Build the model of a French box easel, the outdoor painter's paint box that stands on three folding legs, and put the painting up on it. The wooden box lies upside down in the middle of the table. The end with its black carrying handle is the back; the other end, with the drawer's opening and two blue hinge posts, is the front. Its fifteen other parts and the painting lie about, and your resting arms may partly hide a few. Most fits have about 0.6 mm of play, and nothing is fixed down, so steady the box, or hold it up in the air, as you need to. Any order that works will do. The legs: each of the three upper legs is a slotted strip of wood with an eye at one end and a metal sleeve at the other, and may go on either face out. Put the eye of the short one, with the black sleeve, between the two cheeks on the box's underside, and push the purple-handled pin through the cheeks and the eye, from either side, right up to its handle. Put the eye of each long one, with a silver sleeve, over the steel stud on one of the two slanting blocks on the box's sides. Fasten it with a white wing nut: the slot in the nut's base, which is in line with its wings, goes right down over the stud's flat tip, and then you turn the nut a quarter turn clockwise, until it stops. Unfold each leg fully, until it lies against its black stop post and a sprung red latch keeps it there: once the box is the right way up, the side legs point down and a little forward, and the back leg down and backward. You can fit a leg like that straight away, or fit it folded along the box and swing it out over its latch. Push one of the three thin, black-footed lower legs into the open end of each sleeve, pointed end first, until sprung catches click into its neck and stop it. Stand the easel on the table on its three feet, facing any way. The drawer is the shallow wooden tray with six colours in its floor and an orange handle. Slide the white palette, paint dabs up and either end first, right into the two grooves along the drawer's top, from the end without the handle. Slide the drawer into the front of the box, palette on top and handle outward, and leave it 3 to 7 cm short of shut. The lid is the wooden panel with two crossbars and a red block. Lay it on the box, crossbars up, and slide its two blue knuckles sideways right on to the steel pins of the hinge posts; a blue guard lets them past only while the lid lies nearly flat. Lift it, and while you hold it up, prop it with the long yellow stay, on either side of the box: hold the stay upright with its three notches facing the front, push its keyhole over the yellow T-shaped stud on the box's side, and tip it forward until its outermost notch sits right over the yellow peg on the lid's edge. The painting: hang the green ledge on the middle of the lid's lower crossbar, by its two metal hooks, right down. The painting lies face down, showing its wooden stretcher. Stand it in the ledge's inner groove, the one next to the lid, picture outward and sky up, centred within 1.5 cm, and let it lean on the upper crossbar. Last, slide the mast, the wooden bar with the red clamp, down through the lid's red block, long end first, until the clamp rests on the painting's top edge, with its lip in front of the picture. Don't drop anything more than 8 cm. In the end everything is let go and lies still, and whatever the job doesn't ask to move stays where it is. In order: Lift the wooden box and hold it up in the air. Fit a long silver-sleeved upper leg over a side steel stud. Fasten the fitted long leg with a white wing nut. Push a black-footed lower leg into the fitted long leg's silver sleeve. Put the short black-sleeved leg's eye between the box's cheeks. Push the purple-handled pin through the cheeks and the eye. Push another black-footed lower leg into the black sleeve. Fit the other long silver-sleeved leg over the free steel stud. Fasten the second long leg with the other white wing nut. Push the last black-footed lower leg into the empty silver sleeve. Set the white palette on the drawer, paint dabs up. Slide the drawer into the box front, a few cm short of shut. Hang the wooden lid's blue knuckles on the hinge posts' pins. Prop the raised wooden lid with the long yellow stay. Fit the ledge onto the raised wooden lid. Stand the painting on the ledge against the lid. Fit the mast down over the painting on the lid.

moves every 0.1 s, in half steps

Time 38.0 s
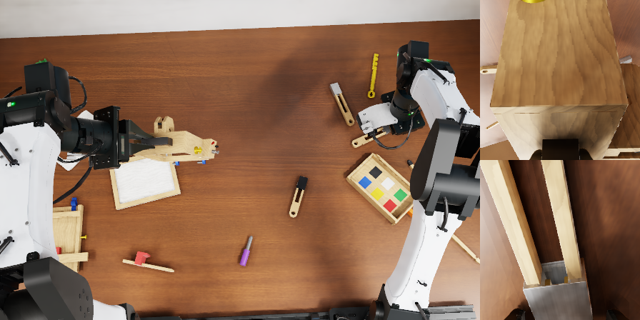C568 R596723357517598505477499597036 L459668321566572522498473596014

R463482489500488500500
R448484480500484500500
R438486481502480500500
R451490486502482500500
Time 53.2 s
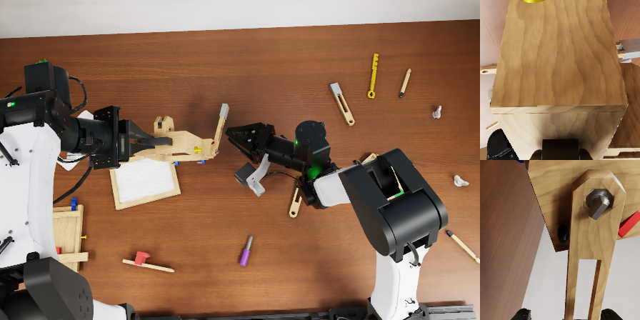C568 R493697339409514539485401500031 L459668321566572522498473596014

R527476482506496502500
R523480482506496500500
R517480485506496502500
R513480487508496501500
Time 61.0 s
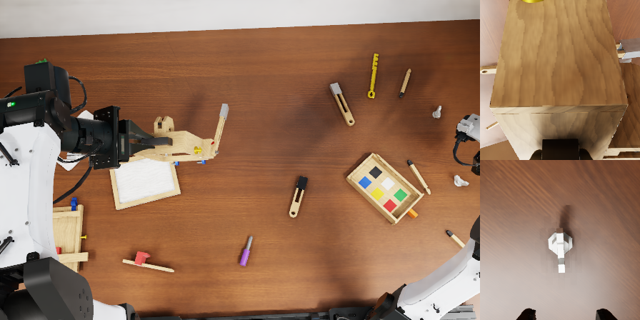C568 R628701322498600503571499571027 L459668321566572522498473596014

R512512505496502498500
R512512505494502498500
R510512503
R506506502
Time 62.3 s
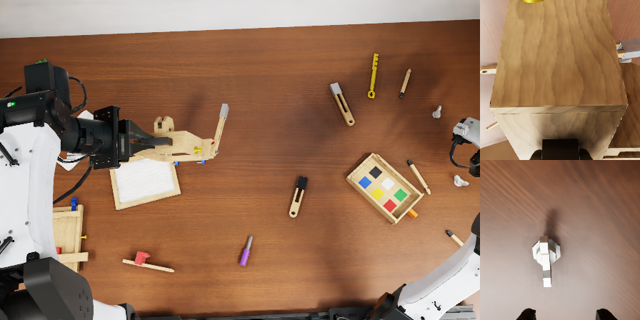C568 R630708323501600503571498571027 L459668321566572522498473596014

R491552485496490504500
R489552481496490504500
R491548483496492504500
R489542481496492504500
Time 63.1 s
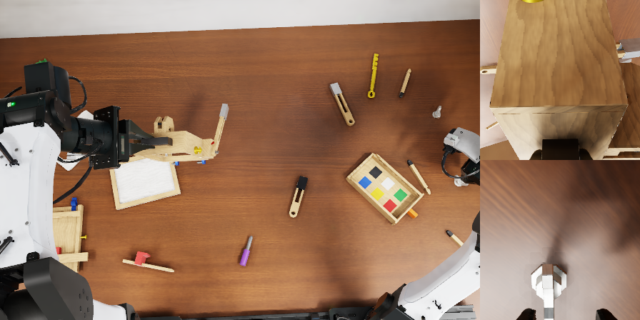C568 R630717322501600503568498573027 L459668321566572522498473596014

R491532487496496504500
R491530487496496504500
R489524485496496504500
R489520485
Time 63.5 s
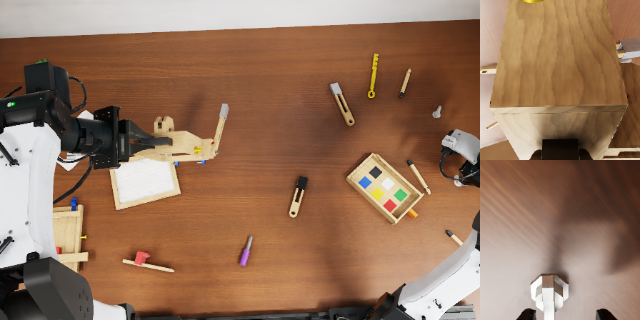C568 R630719322500600502568498574027 L459668321566572522498473596014

R491516487
R491514489
R491514489
R491514489
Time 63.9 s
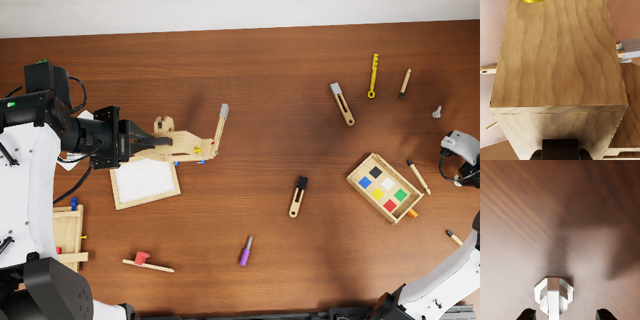C568 R629719322500600502567499574027 L459668321566572522498473596014

R493512490
R496506494
R498504498
hold
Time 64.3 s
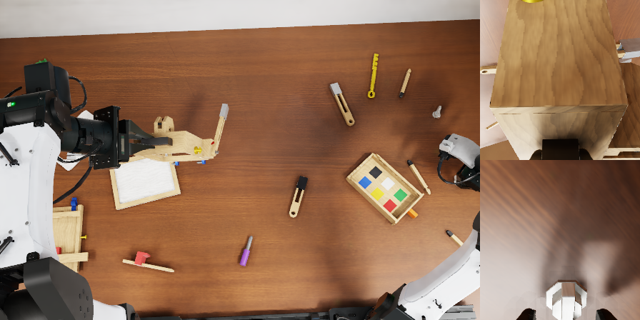C568 R629720321499600501567500575027 L459668321566572522498473596014

hold
hold
R498500500500502500473
R498500500500502500473
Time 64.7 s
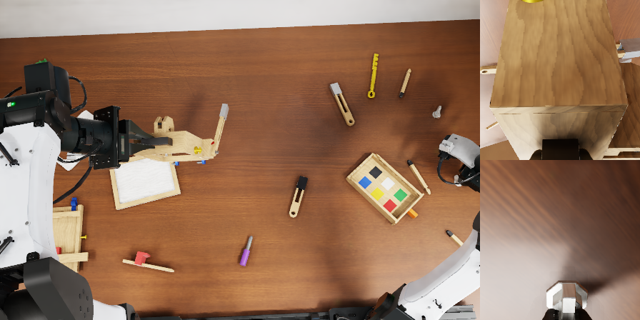C568 R629721321499600501566500575006 L459668321566572522498473596014

R498500500500500500492
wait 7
R498476498
R498452498
R484444527510496501497
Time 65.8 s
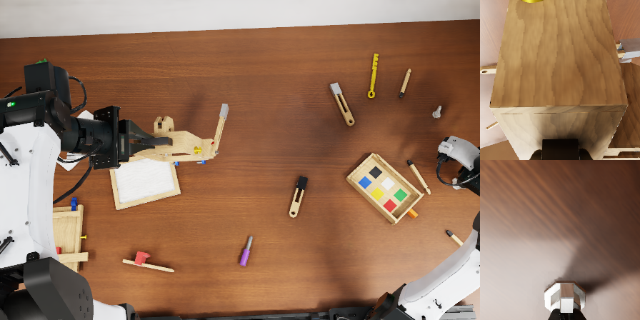C568 R627720318496600498566504575004 L459668321566572522498473596014

R479438566524492496497
R475432594538488495497
R460438603542486497497
R452448602542486499497
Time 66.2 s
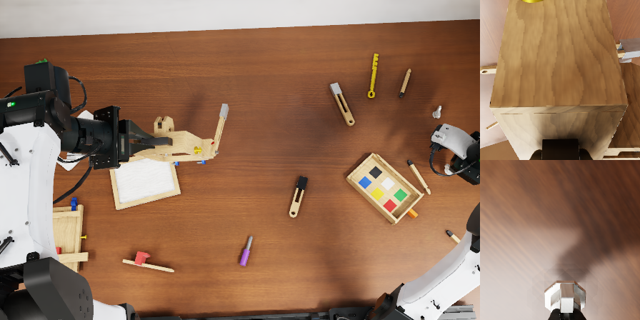C568 R622717329496599510561494579004 L459668321566572522498473596014

R445458592538486503497
R434468579535484505497
R429474572535482507497
R427472568533482510497
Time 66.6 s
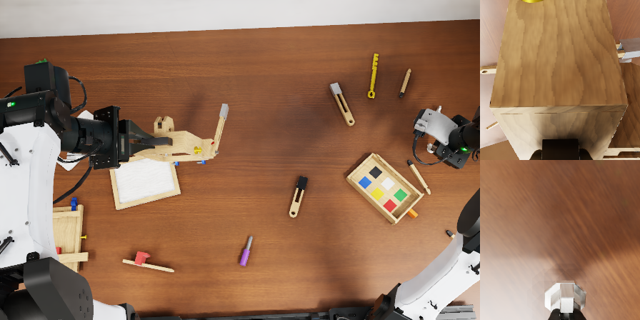C568 R613717341493596526554481582004 L459668321566572522498473596014

R423466566533482510497
R419464564535482511497
R418462560533482512497
R416462555531480512497
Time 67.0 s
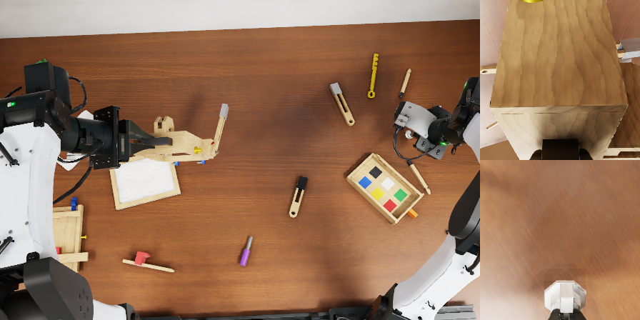C568 R602717350486591539547471584004 L459668321566572522498473596014

R414462553533480512497
R413460547531480512497
R411458541529478514497
R409456539529478514497
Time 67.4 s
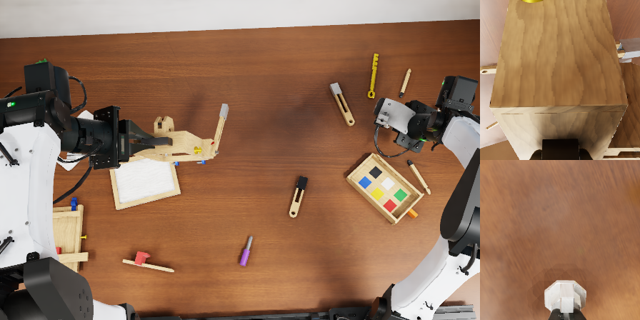C568 R589716357477584550539461584004 L459668321566572522498473596014

R411454537529478514497
R406454529529476516497
R404452525529476516497
R407452521527476516497
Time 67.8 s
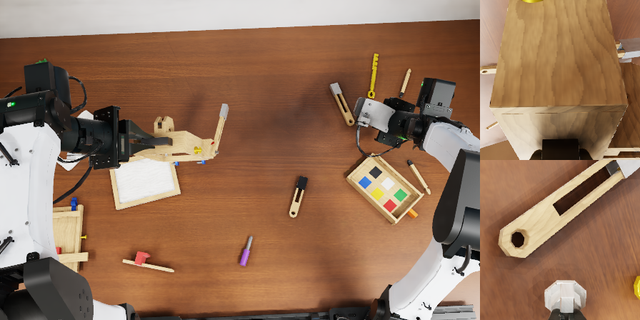C568 R576715361466575557531452582004 L459668321566572522498473596014

R405450515525476516497
R403448511527474516497
R406450507525474516497
R404448501525474516497
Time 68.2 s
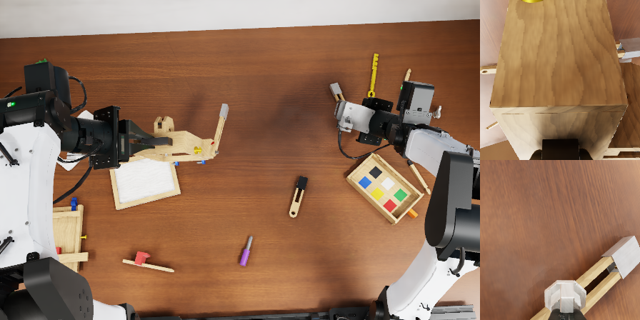C568 R562713362454565560524444579004 L459668321566572522498473596014

R404448497525472516497
R407448493523474516497
R407448489521472516497
R406448483521472518497
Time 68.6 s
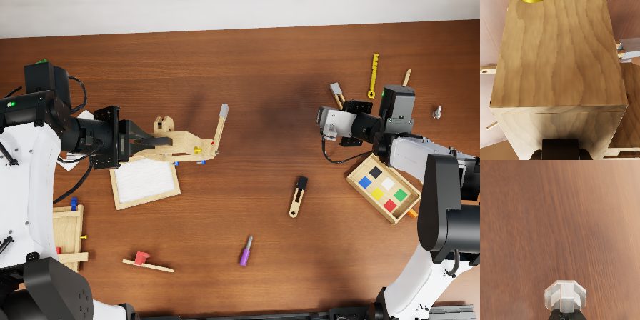C568 R549710360442556560517436575004 L459668321566572522498473596014

R408448481521472516497
R408448473521470516497
R409446469521470516497
R413446468521472516497
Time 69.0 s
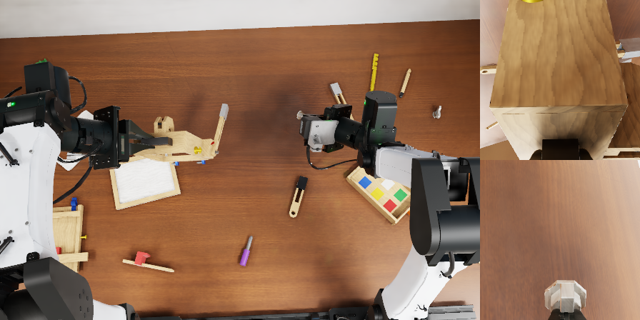C568 R535707356431545556510429570004 L459668321566572522498473596014

R413448462519470517497
R415450458519470517497
R418450456517470517497
R420450450517470517497
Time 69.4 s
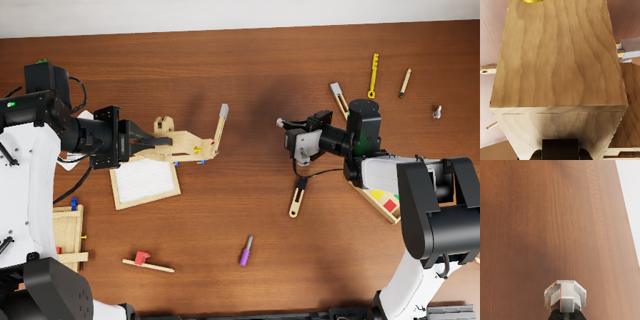C568 R523704349420535549505423564004 L459668321566572522498473596014

R420450446517470515497
R422452444515470515497
R425452441515468515497
R427454441517468515497
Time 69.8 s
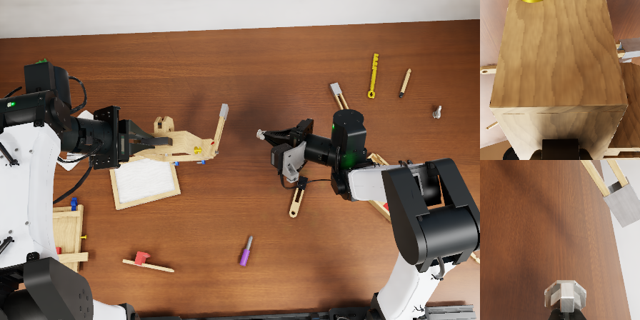C568 R512700340412526539501418557004 L459668321566572522498473596014

R431456441515470515497
R448464456511478511497
R455472463505482510497
R458474471505486508497
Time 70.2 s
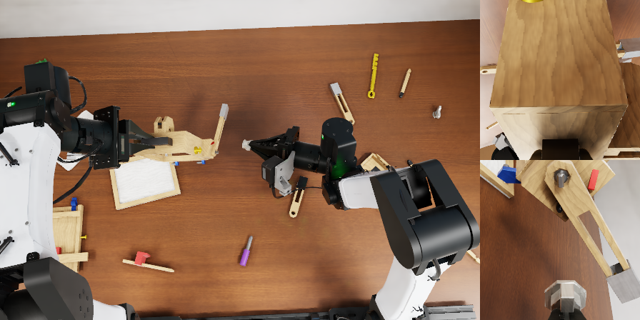C568 R504697333406519530499415552004 L459668321566572522498473596014

R458478471505486508497
R464482475504488506497
R470486480502490506497
R473490484500492504497
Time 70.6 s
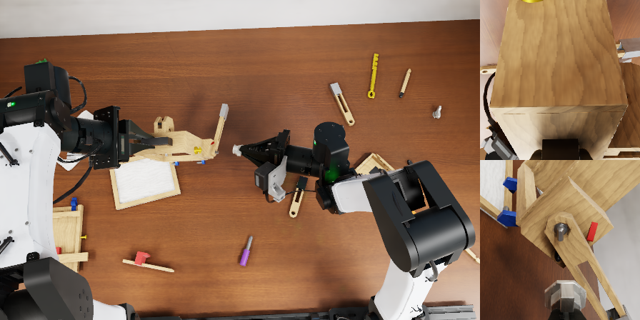C568 R499695329405516525498413549004 L459668321566572522498473596014

R475492486500494504497
R477496488498494504497
R477498488498494502497
R479498490498494502497
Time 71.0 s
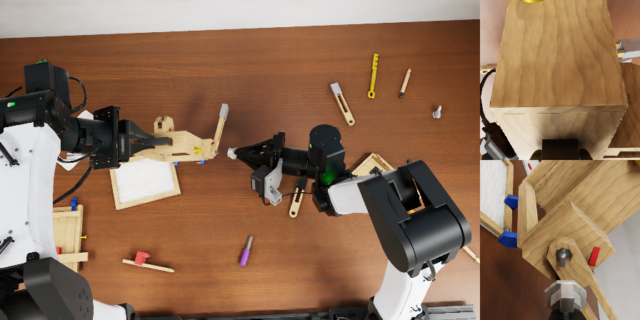C568 R497694327404515523498412548004 L459668321566572522498473596014

R481496491
R488496497
R490498499
R492498499
R492496499
R492496499
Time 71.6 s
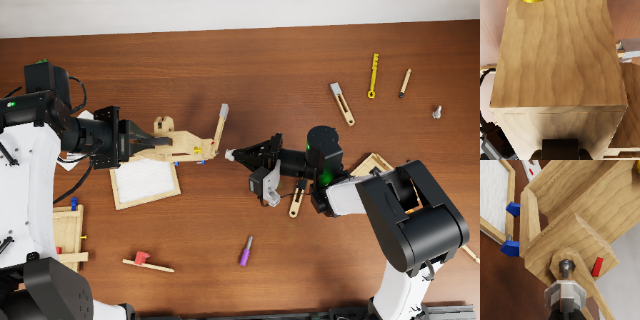C568 R496694326403514522498412548004 L459668321566572522498473596014

R492496499
R494496500
R496496502
R498494504
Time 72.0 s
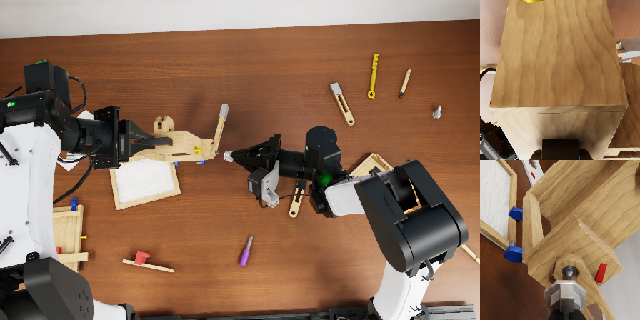C568 R495694326403514521498413549004 L459668321566572522498473596014

R498494504
R498494504
R498494504
R498494504
R498496504
hold
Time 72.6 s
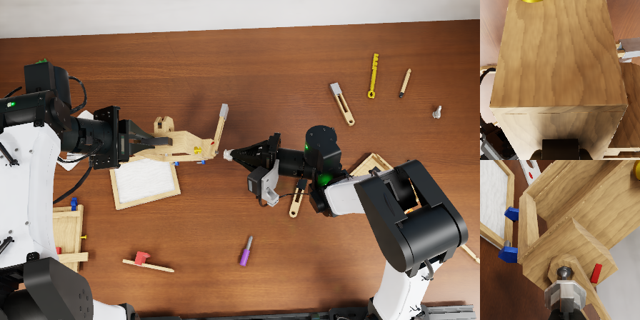C568 R495694326403514521498412548004 L459668321566572522498473596014

hold
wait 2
R494502502
R490504503
R486506503
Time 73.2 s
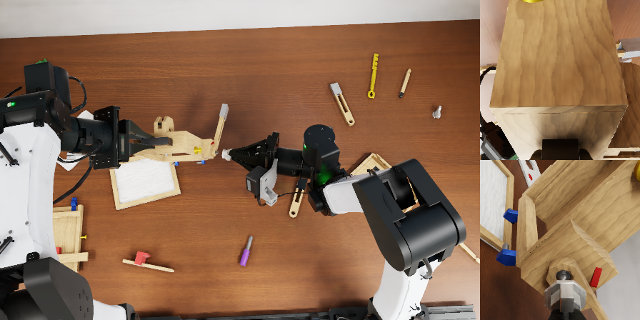C568 R494694326403514520497412548004 L459668321566572522498473596014

R486506507
R490504507
R497502508
R501500508
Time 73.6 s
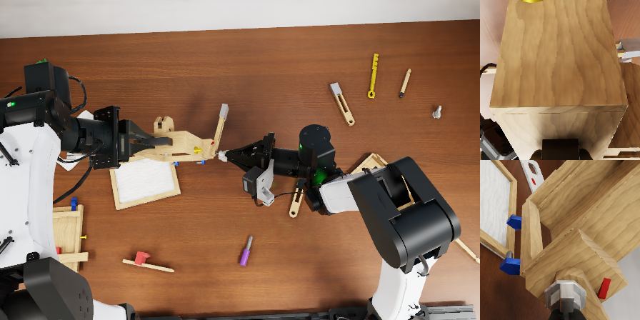C568 R492695326403514519497412548004 L459668321566572522498473596014

R501500508
R501500508
R501500508
R500500506
R500500506
hold
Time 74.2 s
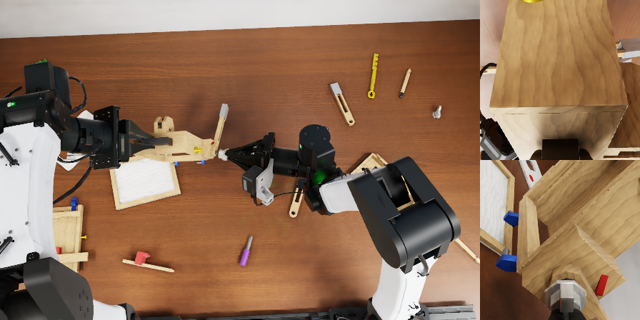C568 R492695327403514520498412548004 L459668321566572522498473596014

hold
hold
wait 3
R498502500
hold
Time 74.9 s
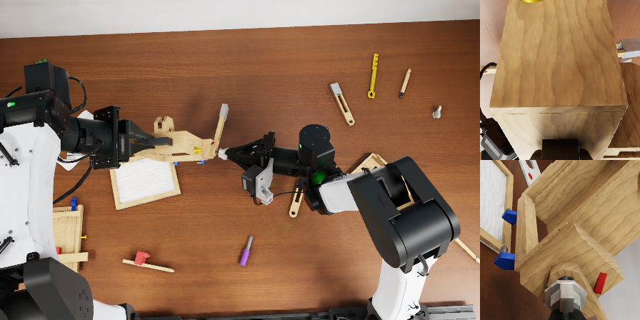C568 R492695327403514520498412548004 L459668321566572522498473596014

R496502500
R496500500
R496500500
R496500502
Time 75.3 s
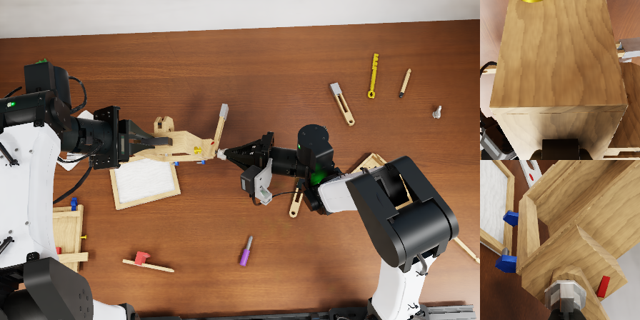C568 R491695327403514520497412548004 L459668321566572522498473596014

R496500502
R496500502
R496500502
R496500502
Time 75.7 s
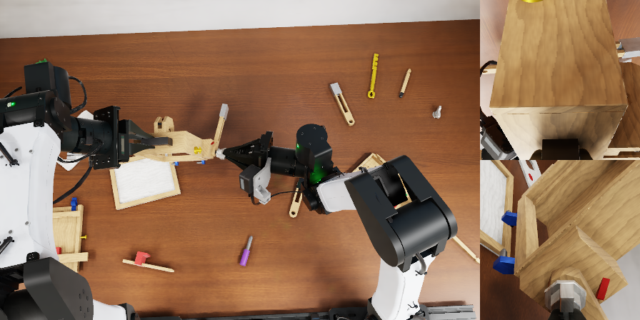C568 R491695327403514520498412548004 L459668321566572522498473596014

R496500502
hold
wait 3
R496502500
R494502500
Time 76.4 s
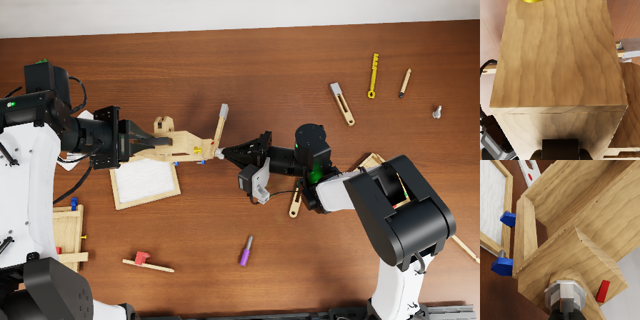C568 R490695328403514520498412548004 L459668321566572522498473596014

R492502501
R494502500
R496500500
hold
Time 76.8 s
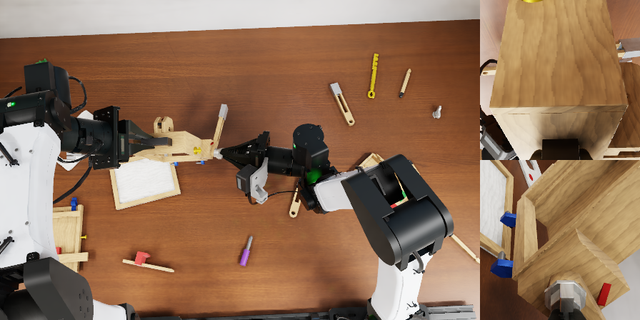C568 R489695328403514520497412548004 L459668321566572522498473596014

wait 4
R498498500486502505497
R498500500471504508497
R498500500457506511497
R500500500451506512497
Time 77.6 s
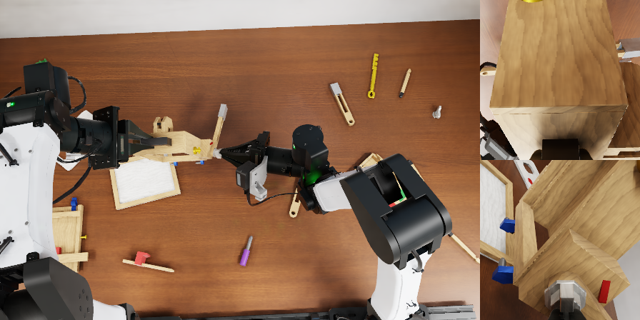C568 R489695328403513520502420559004 L459668321566572522498473596014

R500500500449506512497
R500500500447506512497
R500500500445506514497
R500500500445506514497
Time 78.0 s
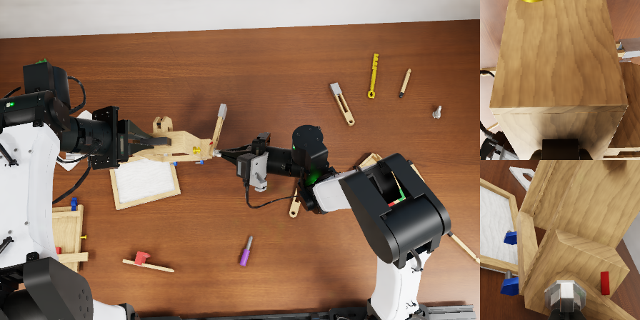C568 R489695328403513521508437577004 L459668321566572522497473596014

R500500500443506514497
R500500498443506512497
R502500498443506512497
R502500498445506512497
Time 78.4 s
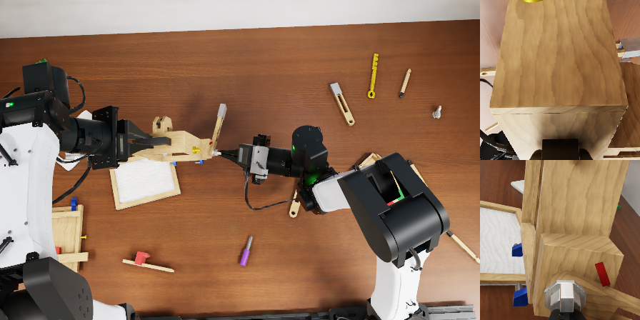C568 R489695328403512521515461591004 L459668321566572522497473596014

R502500498445506514497
R502500498445506514497
R502502498443506512497
R502502496443506512497
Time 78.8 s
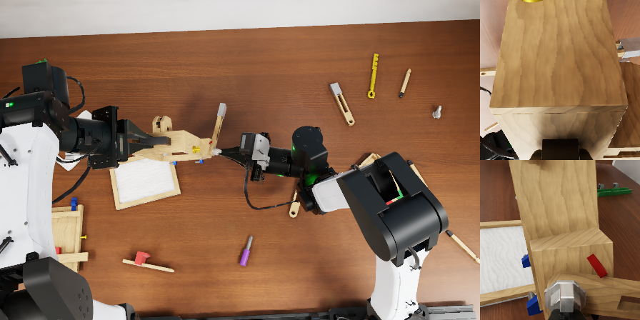C568 R489695328403512521520487597004 L459668322566572523497472596014

R502502496443506512497
R502502496443508512497
R502502496443508512497
R502502496445508512497
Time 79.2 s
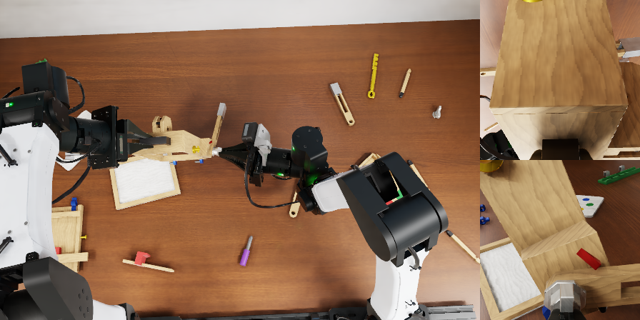C568 R489695329403512521523515596004 L458668322566572523497472596014

R502502496445508514497
R502502496445508514497
R502502494443508512497
R504502494443508512497
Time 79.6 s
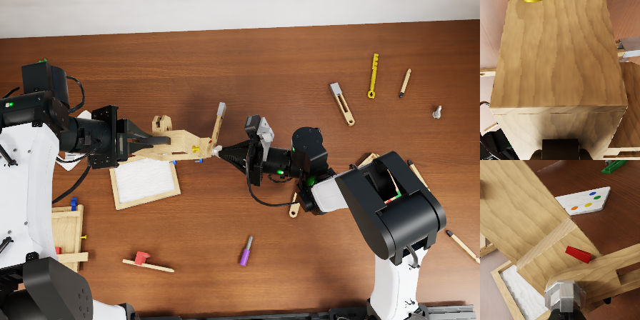C568 R489695329403511522524541588004 L458668322566572523497472596014

R504502494445508512497
R504502494445508512497
R504502494461506509497
R504502494476504504497
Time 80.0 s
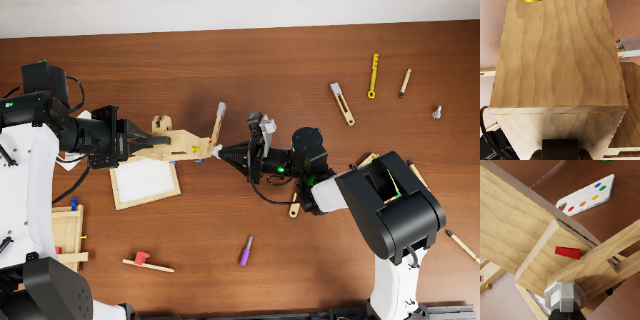C568 R489695329403511522524560576004 L458668322566572523497472596014

R504502494486504503497
R504502496490502501497
R504502494490502501497
R504502494490502501497
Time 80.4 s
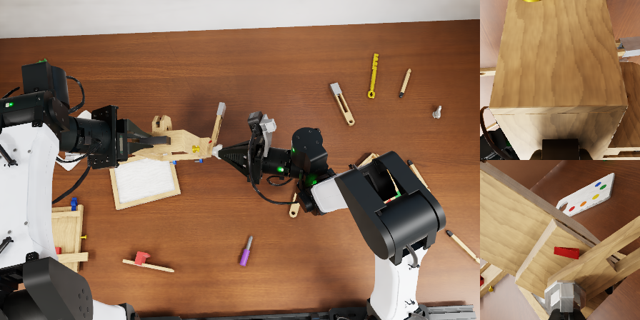C568 R489695329403511522524562575004 L458668322566572523497472596014

R504502496492502501497
R504502496494502500497
R504500498
R504500500
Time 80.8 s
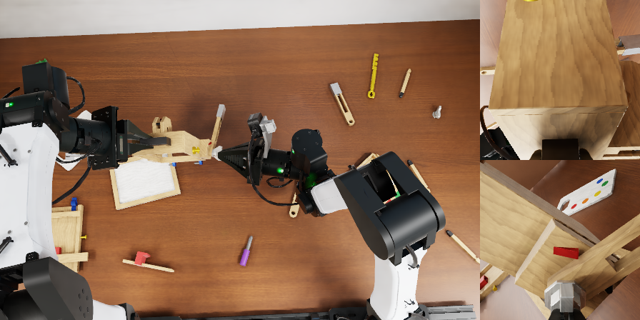C568 R488696328403511522524564573004 L459668321566572522497473596014

R504500502
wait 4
R502498502500502500519
R502498502500502500519
R502498502502500500513
